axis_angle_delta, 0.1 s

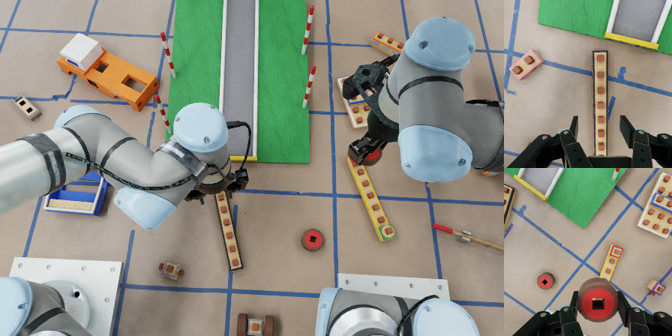R 329 -267 223, 0 0 -100, 60 -80 0, 52. L 259 38 110, 0 0 -100, 26 -97 0, 59. Camera -4 -44 900, 39 1 -92, 5 -100 1

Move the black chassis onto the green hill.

right position: 0.0 0.0 0.0; gripper: 1.2
left position: -0.8 -0.7 -1.4; rotation: 0.02 0.02 1.00 0.3; gripper: 6.0
